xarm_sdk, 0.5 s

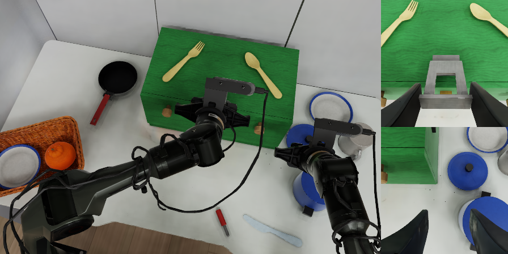R 350 -261 230, 53 -1 -85, -1 -100 0, 45. L 408 -28 286, 75 0 -66, 0 -100 0, 50. Camera 12 -48 990, 42 8 -91, 20 -98 0
right.set_servo_cartesian([349.7, -261.1, 230.2, 179.8, -31.9, -0.3])
right.set_gripper_position(382)
left.set_servo_cartesian([407.6, -28.0, 285.7, -179.7, -48.7, -0.5])
left.set_gripper_position(426)

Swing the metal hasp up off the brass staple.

left.set_servo_cartesian([432.1, -30.2, 293.9, -179.5, -48.6, -0.8])
left.set_gripper_position(392)
